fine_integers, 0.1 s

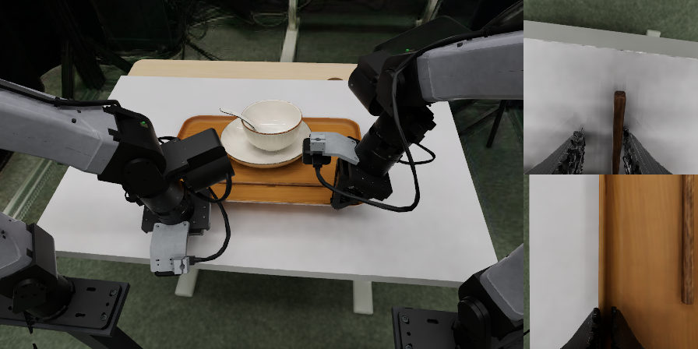R 184 -123 63, -18 41 -89, 98 2 -19, 9. L 143 125 14, 20 0 -98, -12 99 -2, 28. Camera -167 -67 560, 62 12 -78, 11 -99 -6
18426,-12263,6314,-19334,-18858,-2289,876,14298,12485,1432,-1756,29310,-187,2755

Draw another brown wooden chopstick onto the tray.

18176,-12385,6314,-19319,-18831,-2071,0,14249,12883,1475,-1740,29341,-18,2224
